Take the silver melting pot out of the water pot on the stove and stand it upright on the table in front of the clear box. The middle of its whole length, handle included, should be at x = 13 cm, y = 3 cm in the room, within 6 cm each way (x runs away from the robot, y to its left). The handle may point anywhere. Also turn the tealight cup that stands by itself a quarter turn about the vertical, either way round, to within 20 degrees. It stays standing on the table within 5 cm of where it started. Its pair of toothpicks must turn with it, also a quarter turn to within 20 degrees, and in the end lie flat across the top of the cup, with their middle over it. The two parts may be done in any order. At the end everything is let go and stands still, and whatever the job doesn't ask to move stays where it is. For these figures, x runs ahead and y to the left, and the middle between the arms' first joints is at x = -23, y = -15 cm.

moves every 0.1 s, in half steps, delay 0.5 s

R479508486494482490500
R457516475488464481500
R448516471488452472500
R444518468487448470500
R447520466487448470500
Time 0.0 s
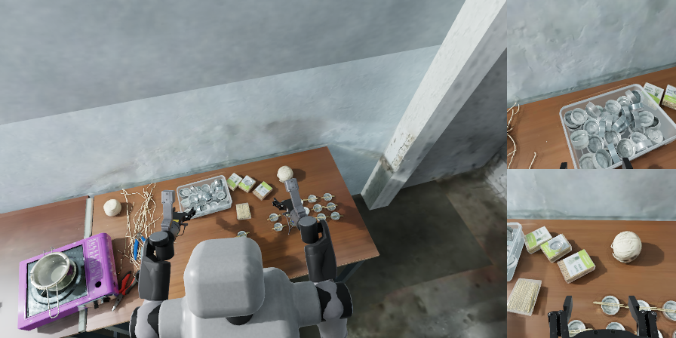C556 R524781403476559577596504528070e557774281 L420783392505561579600500495070e411772265

R450520469487448468500
R457518473488450464500e584386634
R456516477490450467500
R455516481492448467500
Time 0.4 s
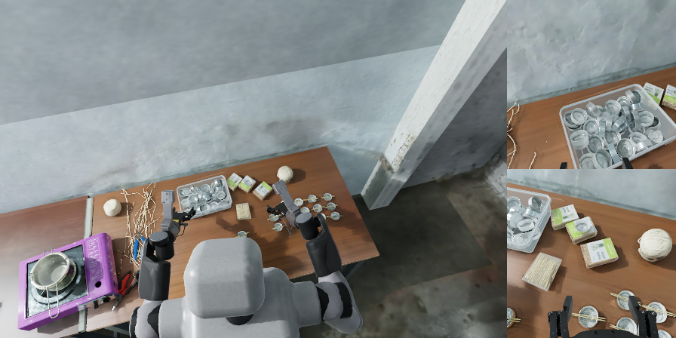C556 R514785397465568564585495552070e570769290 L420783392505561579600500495070e411772265

R450516477491448471500
R448518479491450471500
R444522478489448470500
R440528475488448472500
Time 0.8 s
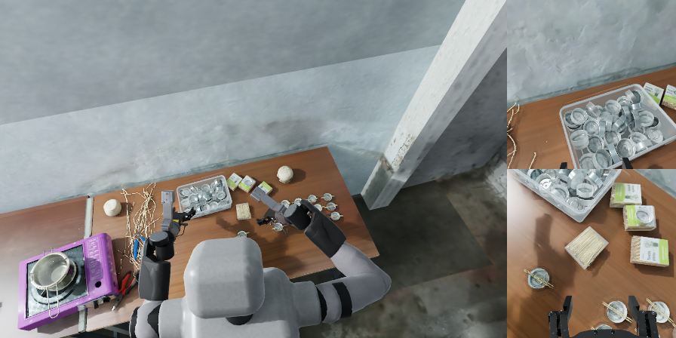C556 R501790388460582540558489581070e588751312 L420783392505561579600500495070e411772265

R444532478489448470500
R448534479490454473500e403436577
R453532482493458478500
R475518494497476487500
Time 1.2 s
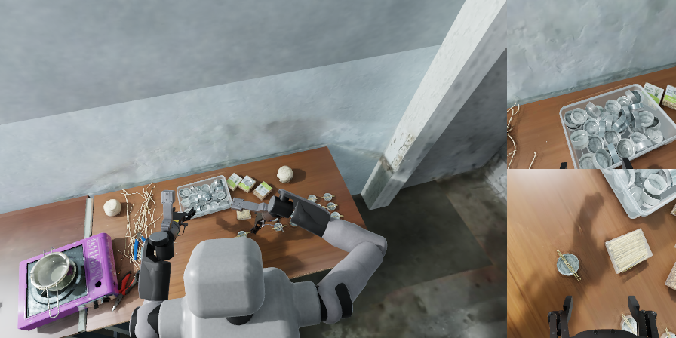C556 R491796381467593517521490597070e583736334 L420783392505561579600500495070e411772265

R493504502499494494500
R501500504
hold
hold
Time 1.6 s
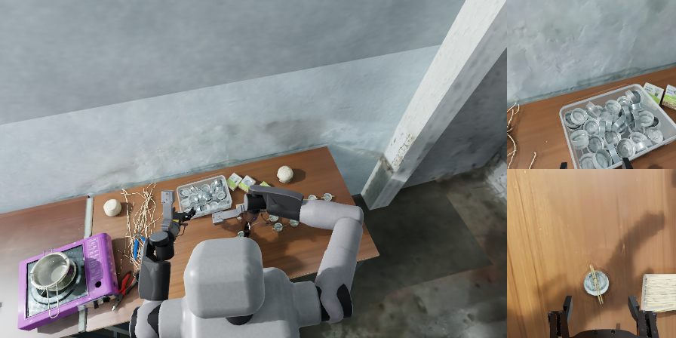C556 R479803374482598499485499599070e567724350 L420783392505561579600500495070e411772265

hold
hold
hold
hold
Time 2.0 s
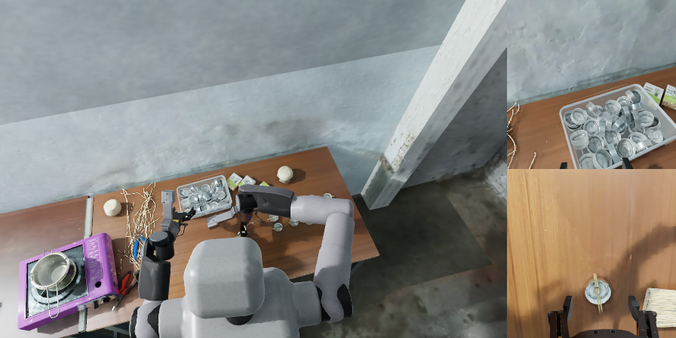C556 R477805374486599497479500598070e561721354 L420783392505561579600500495070e411772265

R504516499500500500485
R506528499500500500485
R507534498500500500490
R506528499
R504524499
R504520499
R502518499
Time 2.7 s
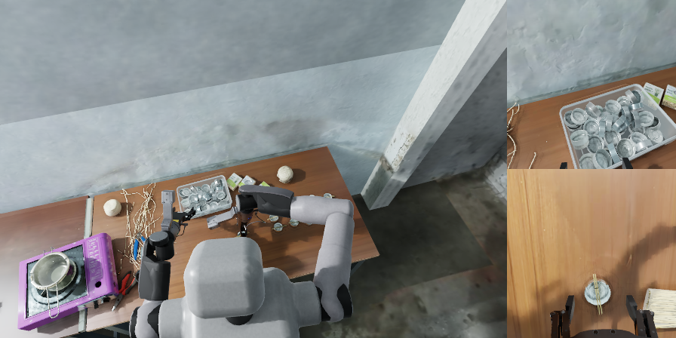C556 R478806374487599497479500598061e561722354 L420783392505561579600500495070e411772265

R500518498
R500518500
R500516498
R500510498500500500478
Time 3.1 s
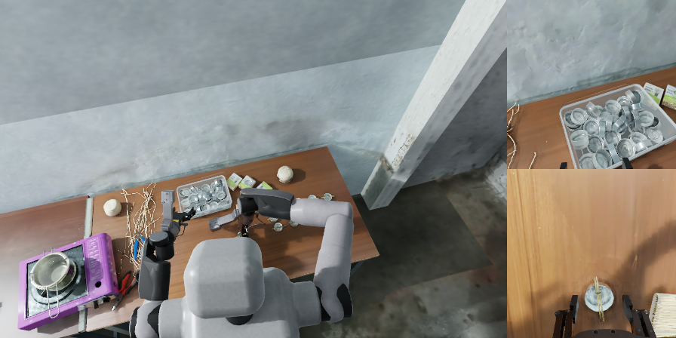C556 R478811374487599497479500598056e561724353 L420783392505561579600500495070e411772265

R499506498500500500478
R498502500500500500486
hold
hold
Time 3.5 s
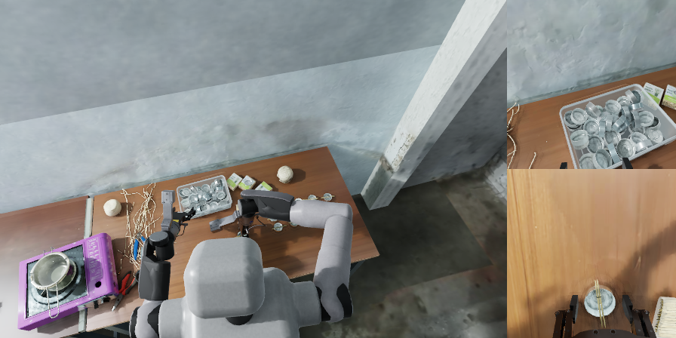C556 R479814374487599497479500598056e561726352 L420783392505561579600500495070e411772265

hold
R500502500500500500506
hold
hold
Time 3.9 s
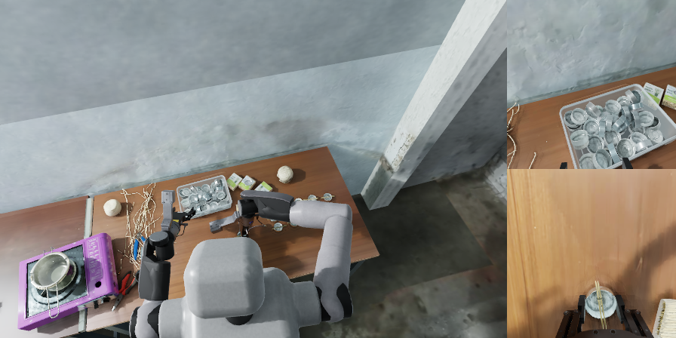C556 R479815374487599497479500598037e560726352 L420783392505561579600500495070e411772265

hold
R500500500500484500500
R500498500500466500500
R504496501500462500500
R505496503500462498500
R505496503500462498500
R501496504502462499500
R501496504502462500500
R501496504500462500500
R503498505500462498500
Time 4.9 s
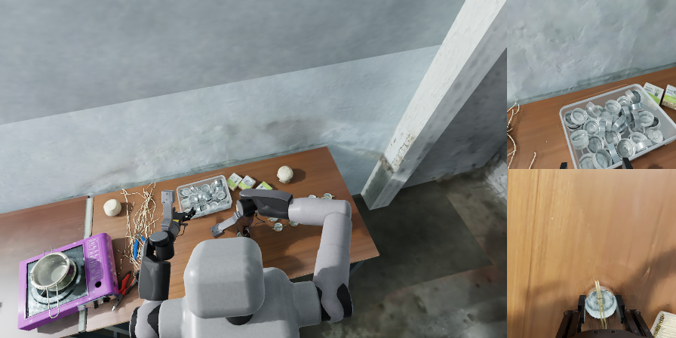C556 R478815373487599494461500592037e559723354 L420783392505561579600500495070e411772265

R501496504502462499500
R499496504502462500500
R499496504500462500500
R501498504500462500500e475472508
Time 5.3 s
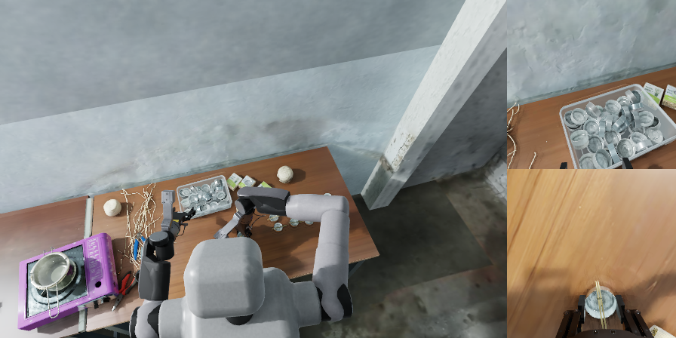C556 R479815373489599490434500575037e556719355 L420783392505561579600500495070e411772265

R501498504500462500500e473468510
R502496507502462499500
R501496506502462499500
R501496504502462499500
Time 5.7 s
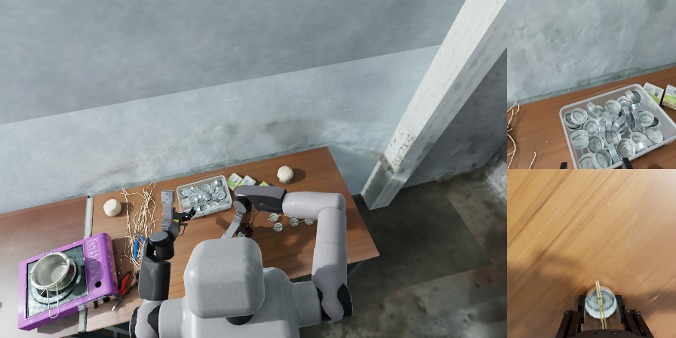C556 R479815373492599488415500553037e553716357 L420783392505561579600500495070e411772265

R501496504502462499500
R501498502500462500500
R499500504500462500500e472480503
R499502504502462500500e470478503
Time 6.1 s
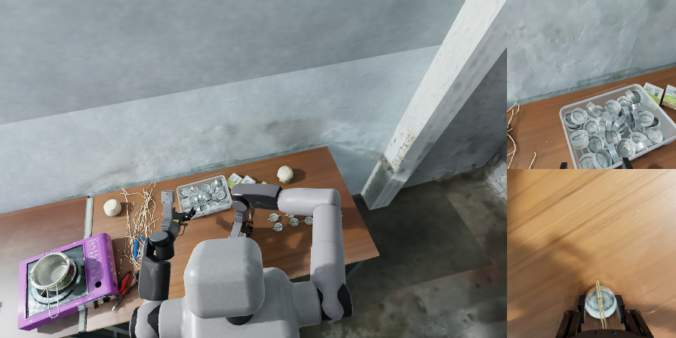C556 R479815373496599486404500527037e548712358 L420783392505561579600500495070e411772265

R501502504502460499500
R503502503500478498500
R503500503
R503500503
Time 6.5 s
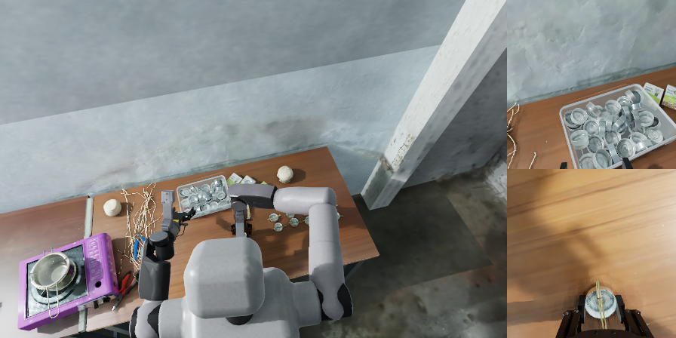C556 R479815373500599486400500502037e545712358 L420783392505561579600500495070e411772265

R503500503
R503500503
hold
hold
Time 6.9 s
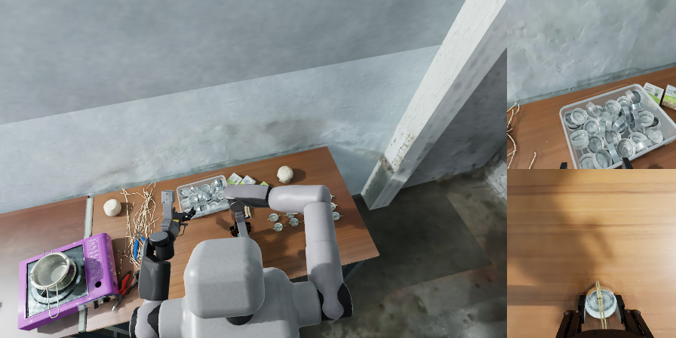C556 R479815373503599486402500479037e540709359 L420783392505561579600500495070e411772265

hold
hold
R502500500500500500514
R500500500500500500514
R498500500500500500510
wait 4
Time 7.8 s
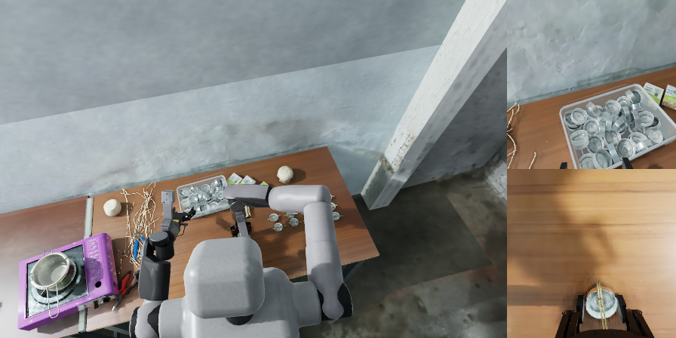C556 R479815374503599486402500479045e540709359 L420783392505561579600500495070e411772265

R500466500
R502432500
R526408511
R552404513
R572416516
R576430517e565426479
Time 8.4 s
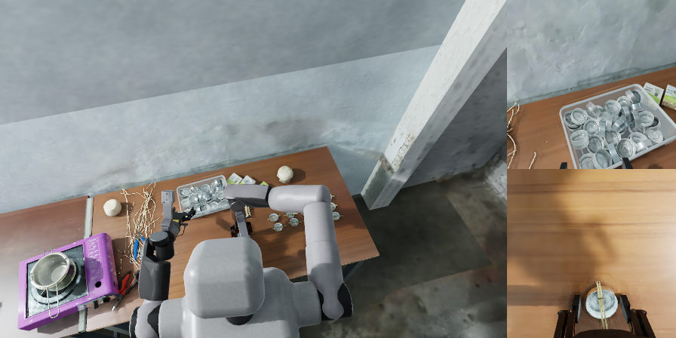C556 R479814373504599486402501479050e541707359 L420783392505561579600500495070e411772265

R547460510e536448486
R520484509
hold
hold
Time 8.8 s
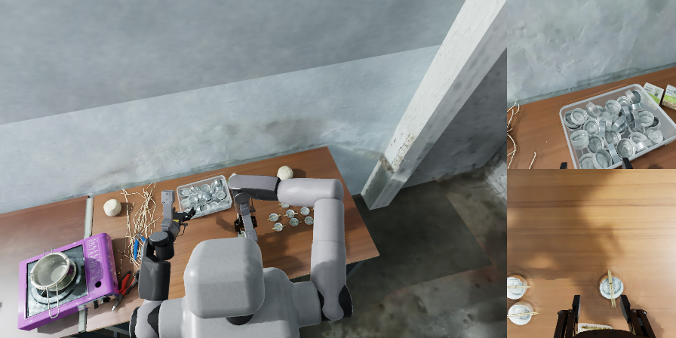C556 R486798374504599485402501478050e549698358 L420783392505561579600500495070e411772265

hold
L478492488
L454482476500496500500
L423472460500492502500
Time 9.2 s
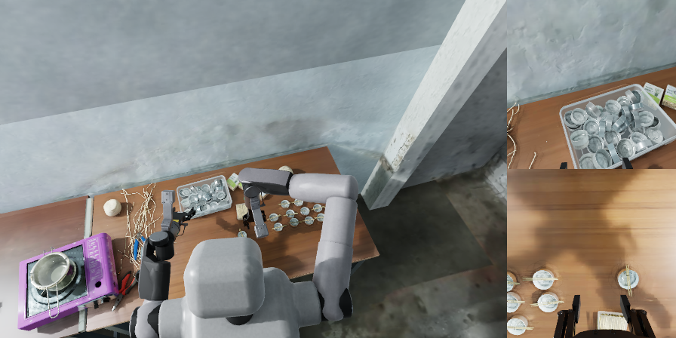C556 R494792375503599486402500479050e556690356 L420783392505561579600500495070e411771265

L411466451500492500500
L398462446501492502500e450464444
L396462446501490502500e446458441
L395464441499490504500
L398466438499490504500
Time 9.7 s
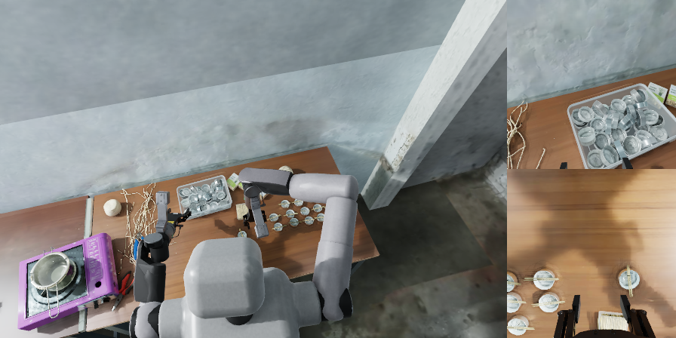C556 R494792375503599486402500479050e556690356 L414781389504561579600499496070e408770262

L399470434499490504500
L399472432500490502500
L402474429500488502500e485442428
L401478426500486502500e491440428
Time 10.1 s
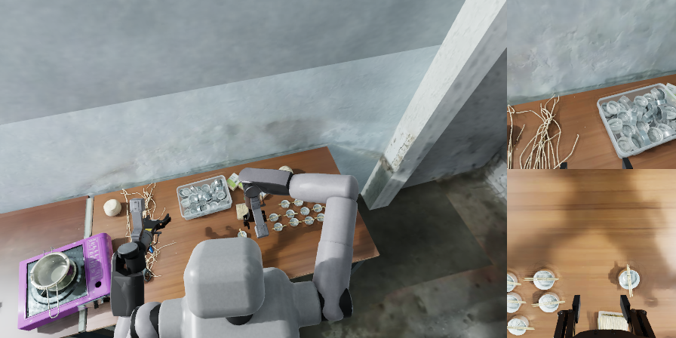C556 R494792375503599486402500479050e556690356 L398774380501560580600498501070e401765253

L402486420497486503500
L405486417498486501500
L410488414500486502500
L410490412500486502500e524454446
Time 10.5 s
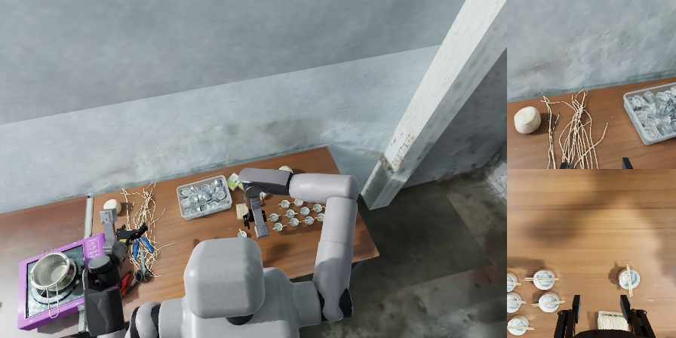C556 R494792375503599486402500479050e556690356 L379768368496560580600499506070e397757241

L413494409498484501500e525454450
L414496405498484501500
L419498404500484500500
L419500402500484500500
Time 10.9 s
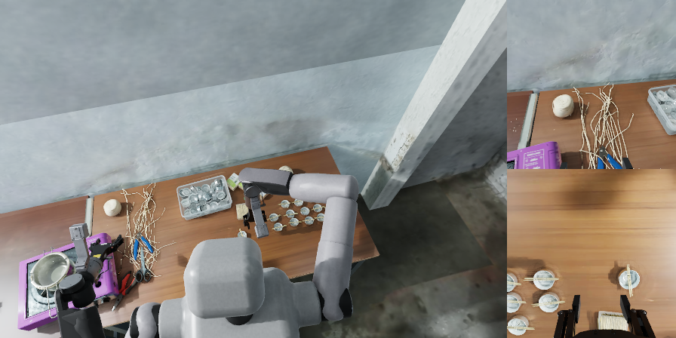C556 R494792375503599486402500479050e556690356 L360763353489560579599499514070e397747229

L422504398500484500500
L424506397500484500500
L428508398498482500500
L432506399498482500500
